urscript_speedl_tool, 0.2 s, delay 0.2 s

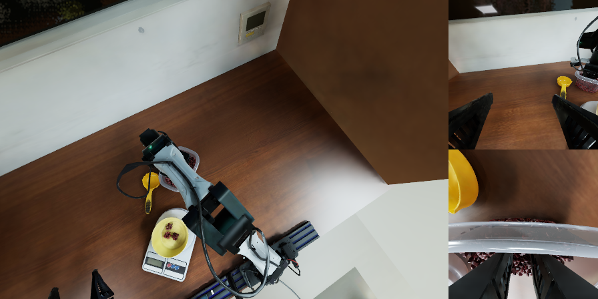R -171 686 133, -2 100 -1, 40 1 92, 24. L -384 543 -197, -41 11 91, 91 9 40, 96. Camera 718, 0 95 30, 100 0 0

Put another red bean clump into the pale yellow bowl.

speedl(in_tool([-0.001, 0.003, -0.002, 0.01, 0.03, 0.01]), a=5) # right
rq_move(201) # right
speedl(in_tool([0.000, 0.000, 0.000, 0.00, 0.00, 0.00]), a=5) # left
rq_move(0) # left
